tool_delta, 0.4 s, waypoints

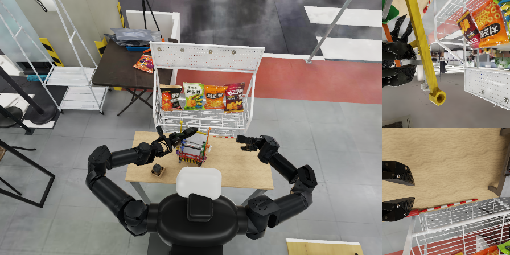R 386 1318 662, -20 89 40, 23 -35 91, 25. L 54 1091 648, 86 -1 51, -1 -100 0, 10. Camera 1408, 2 85 52, 100 -3 0

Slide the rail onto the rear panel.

R469559545502484483500 L501500499500500500490
